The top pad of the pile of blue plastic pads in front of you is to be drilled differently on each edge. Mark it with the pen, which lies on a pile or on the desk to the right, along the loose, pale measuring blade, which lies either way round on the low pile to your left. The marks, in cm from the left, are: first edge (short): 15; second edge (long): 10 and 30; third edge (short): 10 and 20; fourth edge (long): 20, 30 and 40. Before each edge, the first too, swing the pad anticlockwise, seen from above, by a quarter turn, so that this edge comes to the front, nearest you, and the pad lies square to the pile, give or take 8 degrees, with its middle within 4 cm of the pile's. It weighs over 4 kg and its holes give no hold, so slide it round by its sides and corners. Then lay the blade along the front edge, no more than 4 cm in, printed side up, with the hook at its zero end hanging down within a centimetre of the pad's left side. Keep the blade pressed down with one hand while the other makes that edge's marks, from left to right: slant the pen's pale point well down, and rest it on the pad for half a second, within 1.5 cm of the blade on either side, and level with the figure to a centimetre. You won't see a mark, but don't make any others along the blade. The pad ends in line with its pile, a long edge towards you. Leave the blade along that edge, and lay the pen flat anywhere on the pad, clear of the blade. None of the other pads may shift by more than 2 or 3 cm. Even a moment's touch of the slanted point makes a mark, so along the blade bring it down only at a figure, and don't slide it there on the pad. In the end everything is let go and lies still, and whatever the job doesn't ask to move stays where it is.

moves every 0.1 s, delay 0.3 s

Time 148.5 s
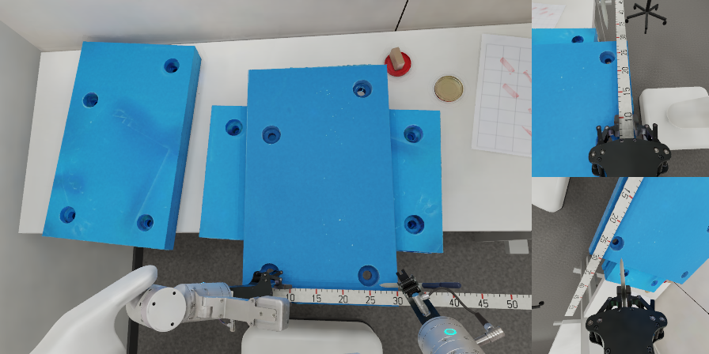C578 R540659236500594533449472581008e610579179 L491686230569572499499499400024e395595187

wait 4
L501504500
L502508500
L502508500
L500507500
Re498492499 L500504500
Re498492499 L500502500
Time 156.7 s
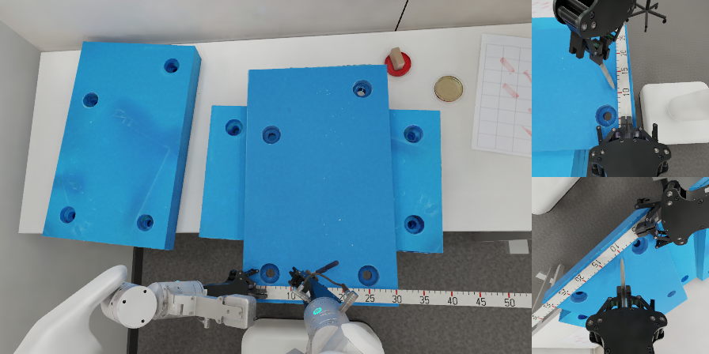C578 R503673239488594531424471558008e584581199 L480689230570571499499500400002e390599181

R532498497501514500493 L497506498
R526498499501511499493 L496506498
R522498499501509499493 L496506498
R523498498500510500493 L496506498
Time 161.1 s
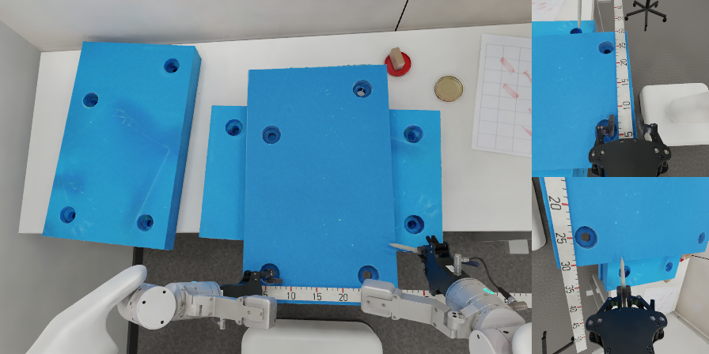C578 R554674251489591541500459591008e618593172 L487689230569572499498500400042e393599184

R531501519502514509493 L499502500500500500460
R531501518501513509493 L499502499500500500471
R531501518502514509493 L499502499500500501477
R531501519502514509493 L499502500500500501477
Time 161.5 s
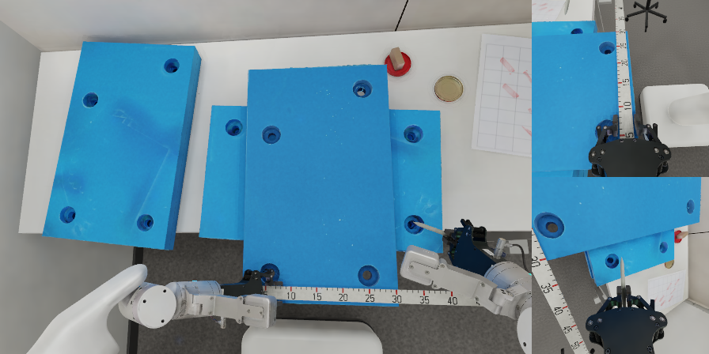C578 R564675258485588546520458588008e622597167 L487689230569572499499500400027e393600184

R531502518501513509493 L499501500500500500477
R531501519502513509493 L499496499
R531501518502514509493 L499490499
R531501518502514509493 L500485501
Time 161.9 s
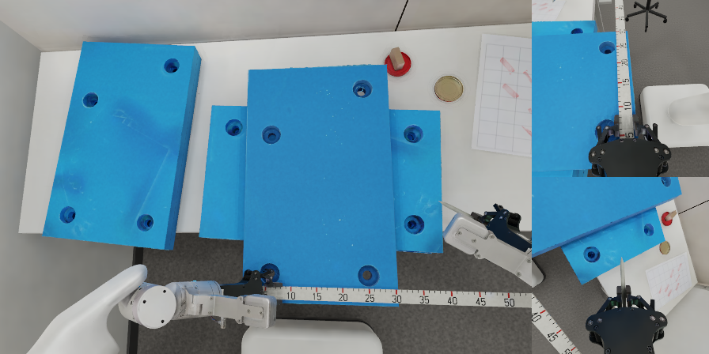C578 R578676266482584551545461580008e624599163 L487689230569572499499500400024e392600184

R531501518502513509493 L501484502
R527501516501511508493 L492489513
R524500513501510507493 L481495524500502500490
R520499513502509506493 L476498531
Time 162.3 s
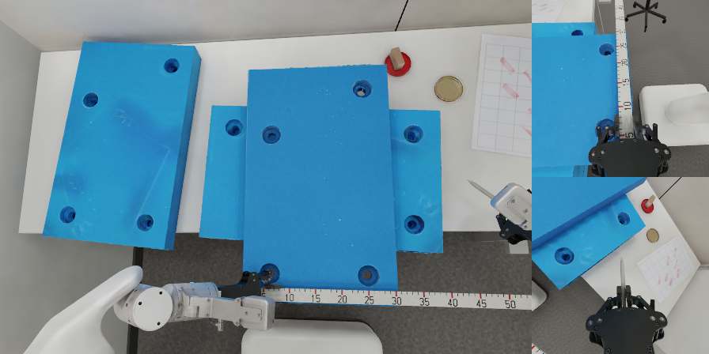C578 R588676273481581556562466570008e624601162 L486686230569572499499500400024e392599183

R518502512502509506493 L477499531501501500490
R516504511501509506493 L477499529501502500490
R516505510501509506493 L477500529
R513507510501508506493 L478500529501501500490
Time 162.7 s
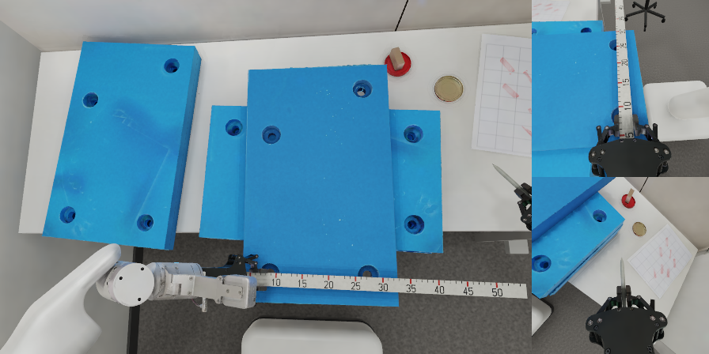C578 R597677278481578560575472560008e624602162 L478684239569572497497499400024e393598185

R512511508501508505493 L478500528500502500490
R511512508501508505493 L478499529
R508517505501507505493 L478500530501501500490
R505522504501507505493 L477501529
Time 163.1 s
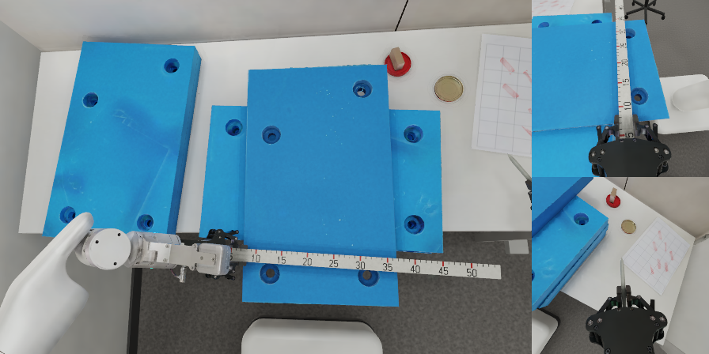C578 R604680282483575564585479548008e623605164 L467684251569572495493499400024e398600189

R504525502500506505493 L478501527500502500490
R502529501501507505493 L487507517
R500534501501508506493 L497514509
R498530499500506505493 L500512502
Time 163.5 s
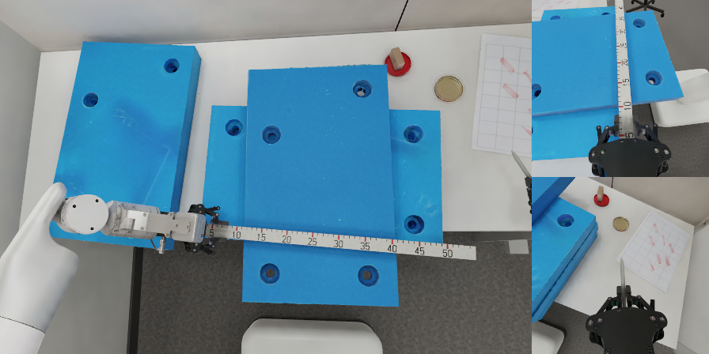C578 R607687284484573567591484539008e622608165 L459684261569572493491499400024e403604194

R500529499500506504493 L501507501
R500532500501507505493 L501505501
R499529499500506504493 L501504500
R498530499500506505493 L501502500
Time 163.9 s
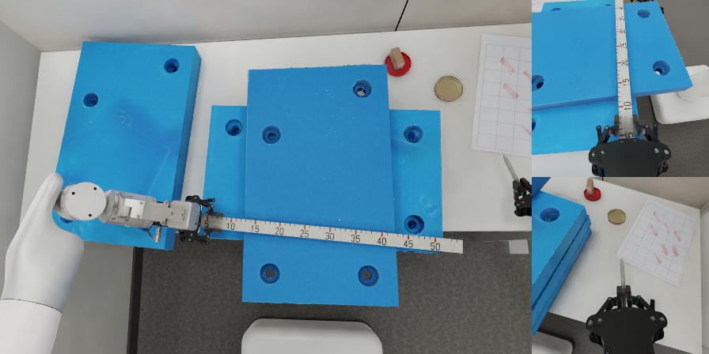C578 R607700284486570570596491528008e620614168 L456688264568573493490499400024e409609197

R499531501501507506493
R499528499500506504493
R498520499 L501500500501500500519
R499515501 L501500500501500500519
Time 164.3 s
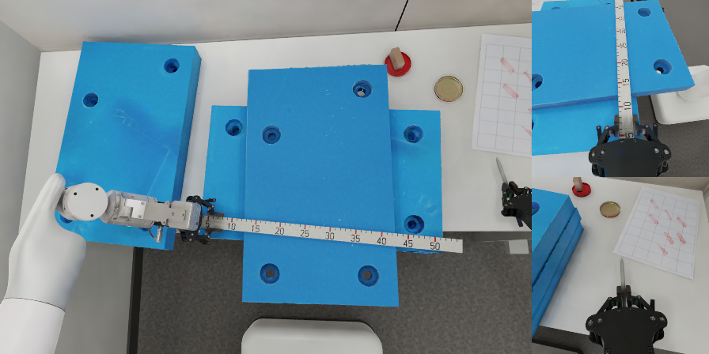C578 R608713284487568572598499519008e617620171 L457689265569572493490499400024e409610198

R499510501 L500492500500500500516
R499504501 L499486501
R499501501 L499485501e498485500
R500501501 L499488500e499486501
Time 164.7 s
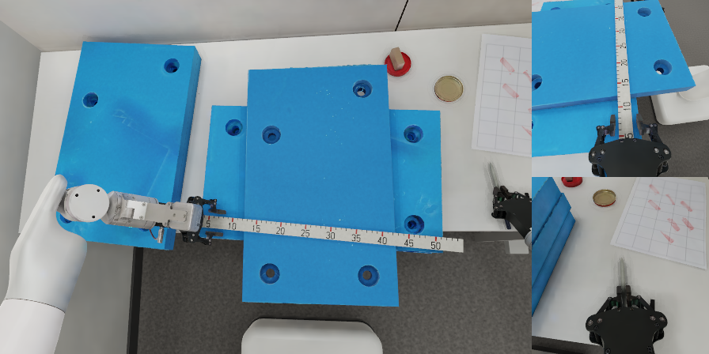C578 R607720284488568572599500516008e614624172 L457689264569572493490500400039e409609197

L498491500
L501495498501500501520
R499499502 L501498495500500502520
R499499502 L501499493500500503513
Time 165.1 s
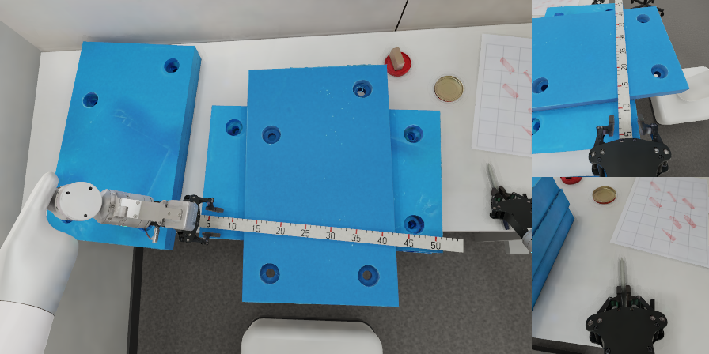C578 R607721284488568572599500516008e613625173 L457684264569572493490500400042e408604197

R499499501 L501499494501500503500
L500498495
L499499498
hold
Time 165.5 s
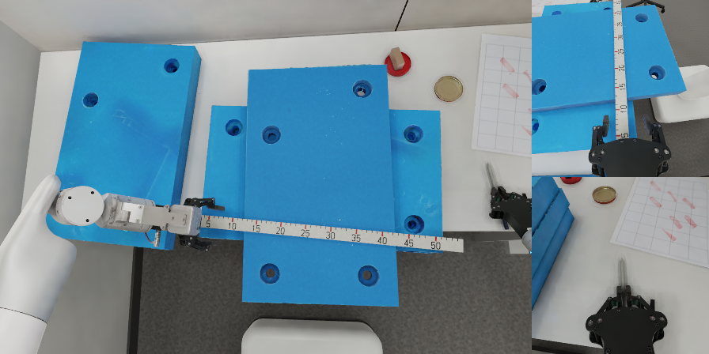C578 R607721284488568572599500516008e613625173 L457684262566575494491500400062e406602196

hold
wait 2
R500499501500500500522 L501500494500500503500
R500499501500500500522 L502500488500500505500
R500487501500500500517 L503498485500501505500
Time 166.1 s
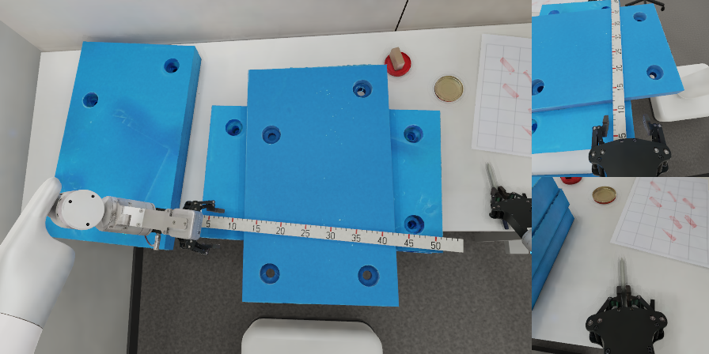C578 R607721284488568572599500516008e613625173 L457683261566575494491500400062e404600195

R500476500 L503499485501501505500
R502465502502496496540 L503499486501500505500
R503461502503492492540 L503499487500500505500
R503465502503493492530 L502498490500500503500
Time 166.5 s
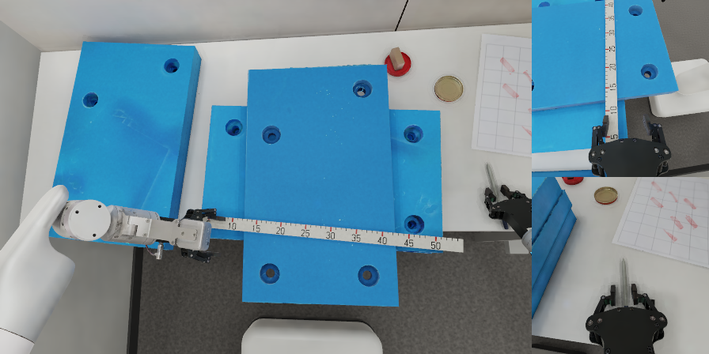C578 R606719283488569572599500516028e615623172 L458684257561579494490500400062e402596193

R503465502503493492511 L502499491500500503500e492499493
R502464501502491491500 L501500490501500504500e492500492
R502466502502493492500 L505499490501501503500
R499465503503492491500 L504499489500501503500
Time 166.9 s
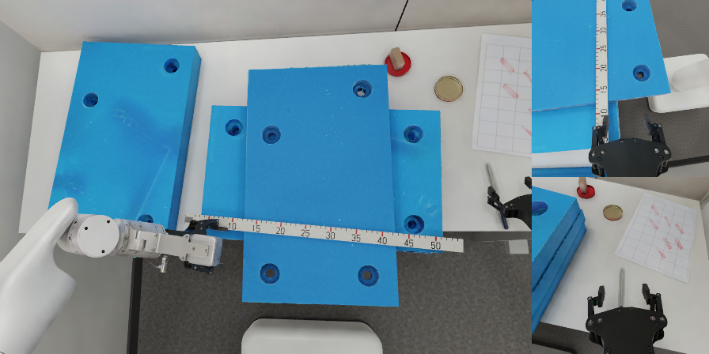C578 R607705284488568573596490526069e619616168 L458684252555583494491500400062e399592190

R495464502504490490500 L503499488500500504500
R496472503503493493500 L501499491500500504500
R488478504502493492492 L502499490501500504500
R478478505503490489492 L502500488501500505500e493501492
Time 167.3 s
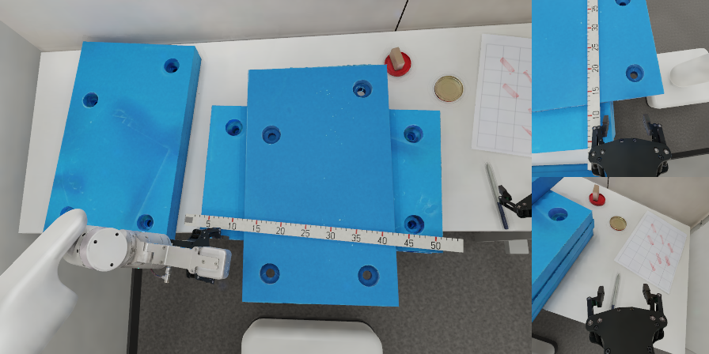C578 R606692284487567573590476538070e622610165 L460684247550586495490500400062e397591188

R469481508504489490494 L503500486500501504500e493502493
R466489509503490490500 L505499487500500503500
R470495507502492492500 L503500490500500503500
R469495507502492493500 L502499491501501503500
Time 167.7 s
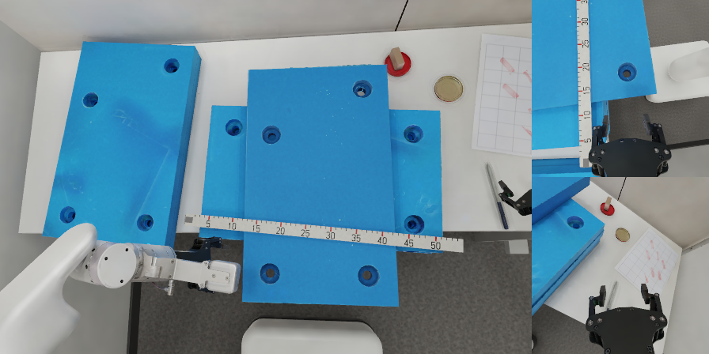C578 R598682286487566574578461548063e623607165 L460684242544590496490500400062e394590185

R467496507502491491500 L502500490501500504500
R467496507502491492500 L502500490500500504500
R467496508502492492500 L502500490500500504500
R466497508503491491500 L502500489500500504500
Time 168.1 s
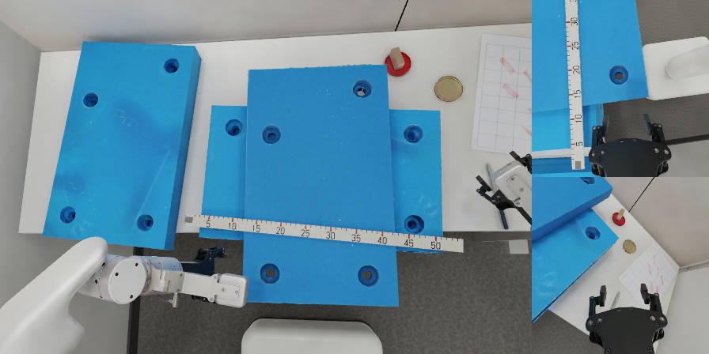C578 R586680289486566574566450556062e620606170 L461685238539592496490500400062e393589184

R466496507503491493500 L502499490500501503500e497502497
R468497507502492492500 L502499491501501504500e497503497
R468496508502492491500 L504500489500500503500
R468496507502492493500e488503514 L504500489500500503500
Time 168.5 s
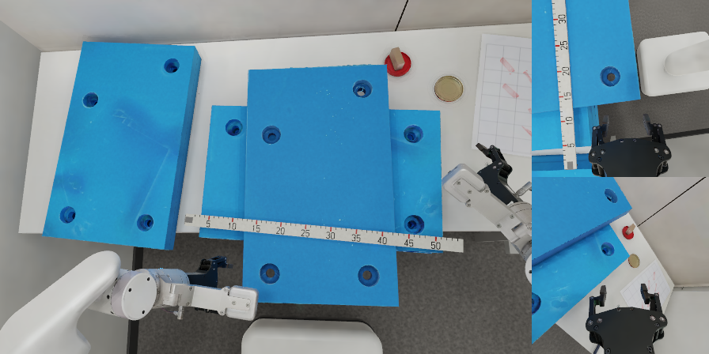C578 R573679292484565575553442562062e616606176 L461685234533594497490500401062e393587183

R482497504501495496500e493504508 L502500495
R486500503501497497500 L501499496
R487500504501497496500 L501500496500500502500
R484499503501496496500 L501500496
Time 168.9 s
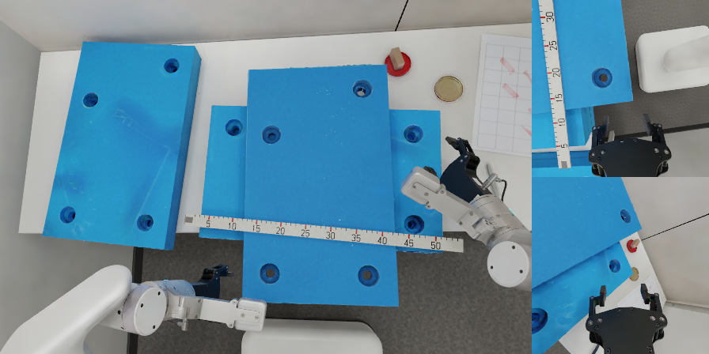C578 R562678294484565575541436565062e613606181 L462685230530595497490500400062e392588182

R489499503501497496500 L501500496
R491499503501498497500 L500500497500500501500
R493499503501498498500 L500500498
R494499503501498498500 L501499498501501501500
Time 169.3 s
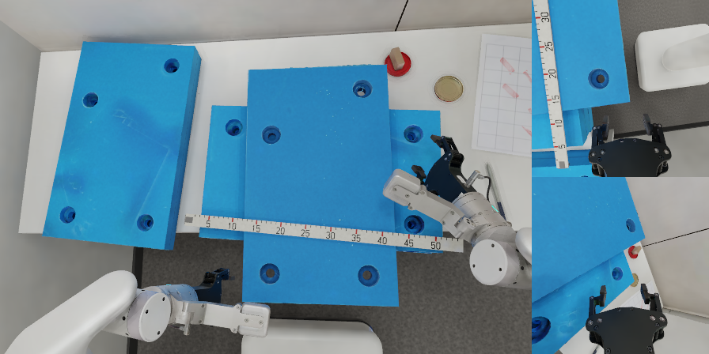C578 R556678295483564575534433566062e610606184 L463685229528596497490500401062e392587182

R494499503500498497500 L501500497
R493498502500498497500 L501500497500500501500
R495498502
R499499501
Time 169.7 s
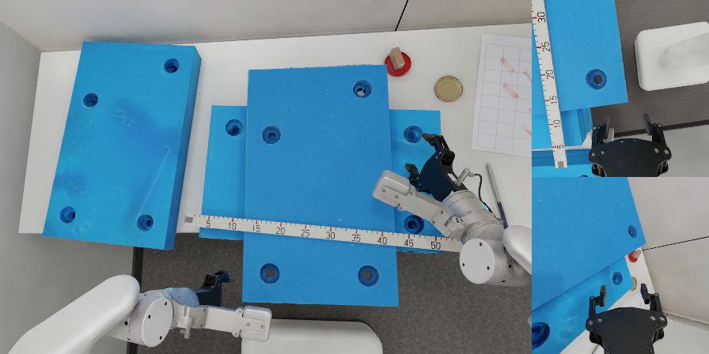C578 R554678296483564575531432566062e609606185 L463685228527596497489500401062e392587182

hold
hold
hold
hold
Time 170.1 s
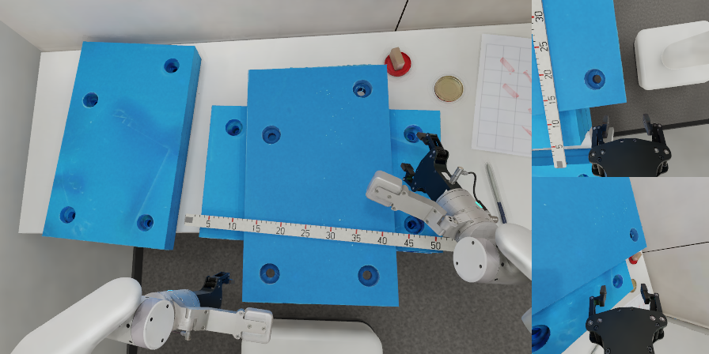C578 R552677297483565574529431566062e607606187 L463685227526597497490500401062e392587182

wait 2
R500511501 L501510500
R500522501 L503521500
R498530499 L502527498
R498530498 L501526498
R494519498 L502516498
R492508498 L504506498
R491501498 L505501499
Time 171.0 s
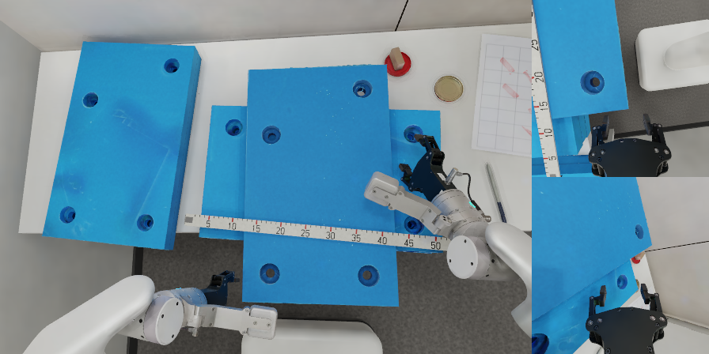C578 R552684298483564575529430566062e606609188 L464692228526597498490500401062e394590185

R491501498500499501500 L505501499
R490501497500498502500 L505501498
R490501497 L505500496499502499500
R489501496499498502500 L507499495
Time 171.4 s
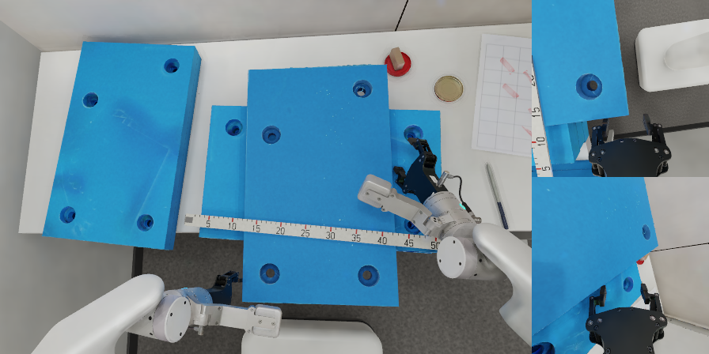C578 R550688297484564575528430566062e604611189 L465695227526597498490500401062e395591186

R486501495499497502500 L508499494499502498500
R486500498500495501500 L511499491
R486500500500493500500 L515499488499500498500
R485500501500492500500 L519499485499499497500
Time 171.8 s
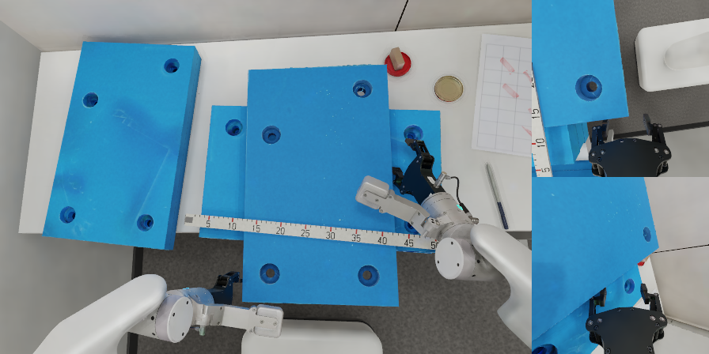C578 R549688297483564575528431566062e604611189 L465695227525597497490500401062e395591186

R484499502501491500500 L522498484499499497500e498509499
R483499503502490499500 L524497483499498497500
R482499504502489498500 L526497482500498496500
R482499504502489497500 L528497482500498496500
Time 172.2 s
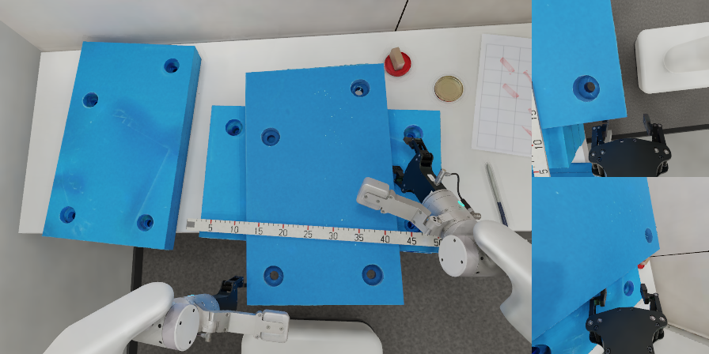C578 R549688298480564574522429567061e603610189 L468696224525597498493500400062e395592187

R482499504502489497500 L528497483499498496500
R481500503502489496500 L528497485499500496500
R481500503502489495500 L529497486500500496500
R481500503502489495500 L529497488500499497500
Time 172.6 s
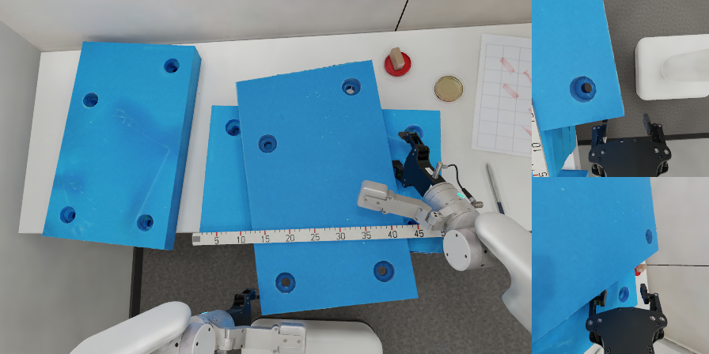C578 R547688301474563573508426567061e601609191 L477695218527596499500500400062e396596187

R481500502503489496500 L530496489500499497500
R481500502503490496500 L530496490500500496500
R481501501502490495500 L530496491500500496500
R481501501502490496500 L530496493500498496500
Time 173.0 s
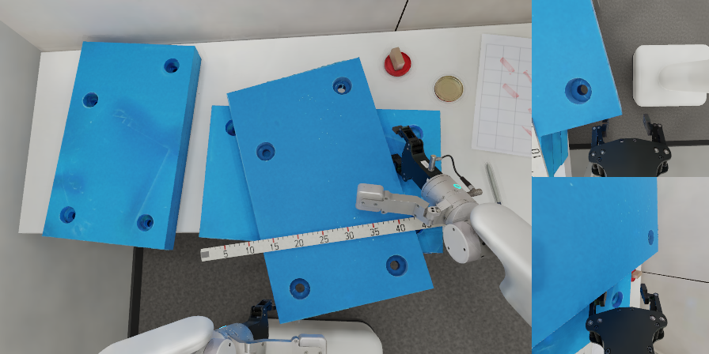C578 R546688304472562573493423563061e598608194 L485696213529596500503499400062e398600190

R481501501502490497500 L531496494501498496500
R482502501501490498500 L531495496501498496500
R483502501500491499500 L531495497500497496500
R484502501500492500500 L531496498501496497500
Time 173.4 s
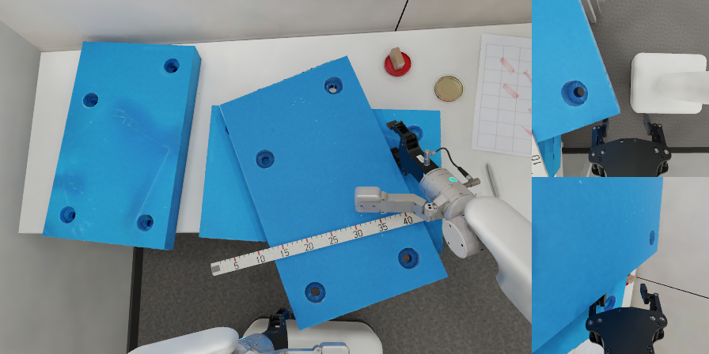C578 R544688307470562572479421558061e596608196 L495696210531595500507498400062e403605194

R484502500500492501500 L531496499501495497500e520504513
R484503500499493501500 L531496500501495497500e522500513
R485504500498493501500 L530495503502495498500
R484505500498492501500 L530495504502495497500
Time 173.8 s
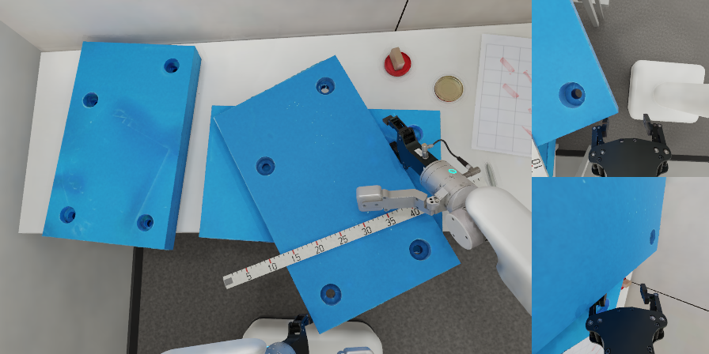C578 R544688310466562571473421555061e593608197 L503695207532595501512497401062e408609197

R484505500499493501500 L531495504501494497500
R484505499499493502500 L531495505501494497500e524496511
R484506498498493502500 L531495505502494497500e525492512
R484506499498493501500 L529495508503494497500
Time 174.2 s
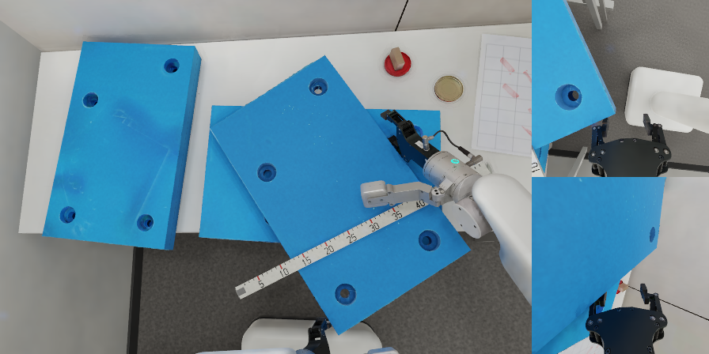C578 R543687312461562569469421553061e590609199 L513696206532595503520497402062e416611201

R483506499498492501500 L529495509502494497500
R483506498498492501500 L530495510502494497500
R484507498498492501500 L531495510502493497500e525499506
R492505500499495501500 L516493502501496498500e514494504
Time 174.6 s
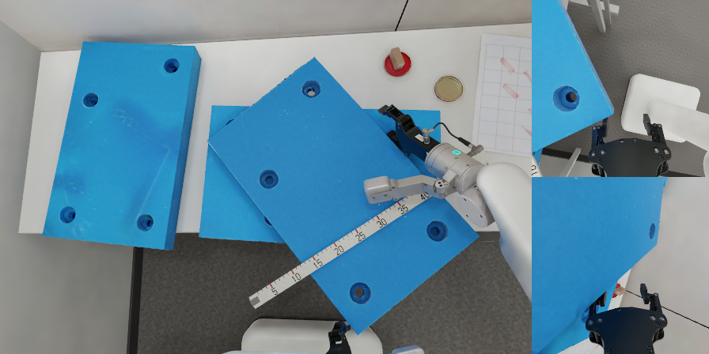C578 R542687315456562565465421551061e585612201 L523696206532595506529496404062e427611205

R501504503500499500500 L500491494501501500500
R504491503499506503500 L491477499505504501500
R505478505498512505500 L488463506509507502500
R506474501498512506500 L485472520510506502500
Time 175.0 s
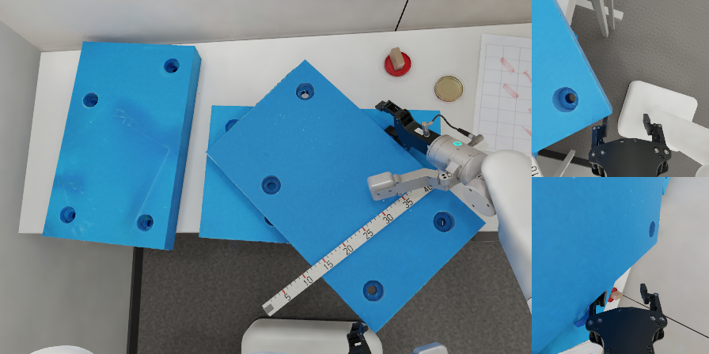C578 R541687317453562563462421549061e582613202 L529694205533594508532497405062e432609206

R506479497499510505500 L482489529508505501500
R507483494499509505500 L479498531506504501500e484482495
R504488496499506504500 L485499520504501501500e492479497
R507494491499506504500 L485498523505502502500
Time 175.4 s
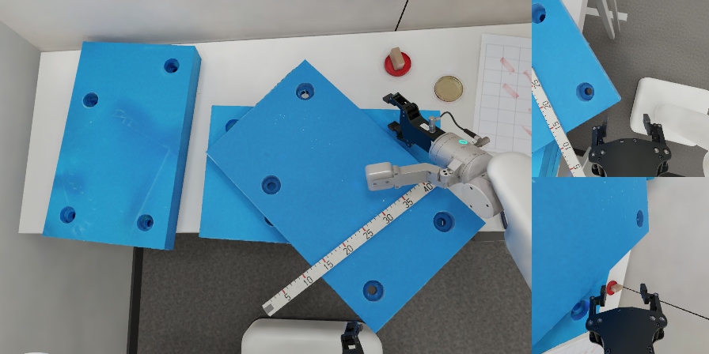C578 R544680317460561569477421556061e588609200 L524684211532593516523509403062e428602206

R510498485498509504500 L482499527506504502500
R514499482498510505500 L477499532507503502500
R508497488499506504500 L484499521504502501500e492484495
R509499487499507504500 L485498522504502500500e493483495
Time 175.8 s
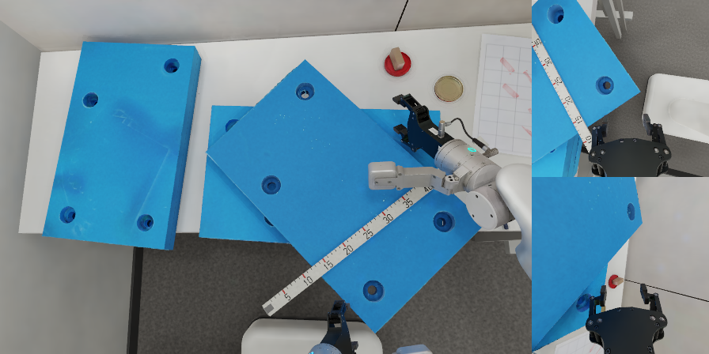C578 R548678314465560572488421560061e595606196 L517683221531593522517517403062e423596204

R511498484499509505500 L481498529506504501500
R514500481498510505500 L477498532507504502500
R510499488499506503500 L485499522505502501500
R508499487499506504500e513505488 L485499522504502501500
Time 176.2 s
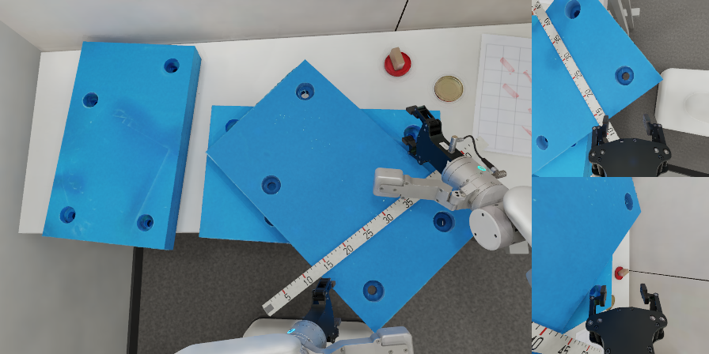C578 R551677309470559575498421562061e601605192 L511683229531591526513523404062e419591203

R511499484499509505500e515505485 L482498527505504501500
R514503480498510505500 L477497532507503502500
R509503486498507503500 L484499521505502501500
R508501486498507504500 L485499521504503501500
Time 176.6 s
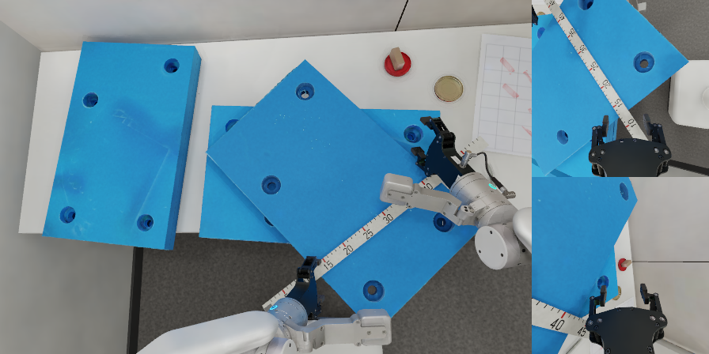C578 R557677302477559577512423562061e608605186 L504682241531589532506532405062e416587200

R511501483498509505500 L481499527505504501500
R514502481498510505500 L477498532507503502500
R509501487499506503500 L484499521505502501500
R509501486499506503500 L485499521504503501500e493503497
